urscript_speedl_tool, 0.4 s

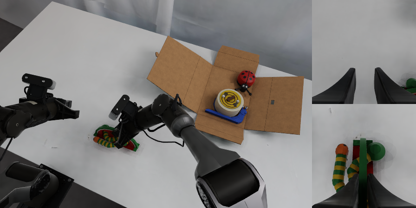R -126 670 278, -70 72 1, 34 32 88, 8. L -273 579 331, 16 77 62, 97 0 -25, 22. Camera 732, 0 87 49, 100 0 0

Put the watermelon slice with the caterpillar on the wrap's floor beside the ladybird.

speedl(in_tool([0.015, 0.064, -0.146, -0.35, 0.20, 0.41]), a=5) # right
rq_move(255) # right
speedl(in_tool([0.000, 0.000, 0.000, 0.00, 0.00, 0.00]), a=5) # left
rq_move(200) # left
